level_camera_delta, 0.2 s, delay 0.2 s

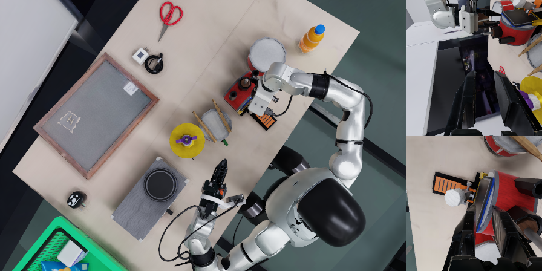R 165 1029 221, -19 97 -14, -87 -11 47, 20. L 51 907 9, 33 25 91, -17 96 -21, 20. Camera 1194, 0 100 10, 100 0 0

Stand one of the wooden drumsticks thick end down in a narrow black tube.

R415517410532417510501 L500500500500500500501
